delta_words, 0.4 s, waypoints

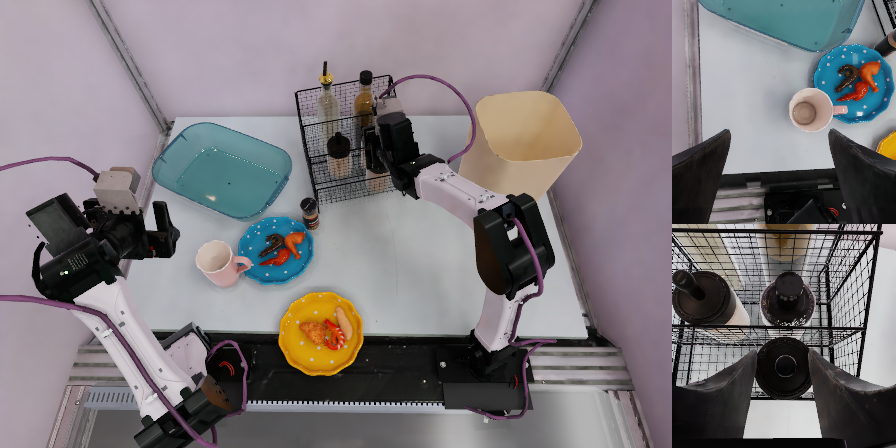R 75 768 674, -20 46 87, 98 0 22, 45. L -373 654 387, 7 58 81, 100 -1 -9, 86. Camera 943, -3 86 52, 100 4 0

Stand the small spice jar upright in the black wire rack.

R left 1 up 54 near 48 tipnear 1 cw 1 open 25 L right 0 tipaway 0
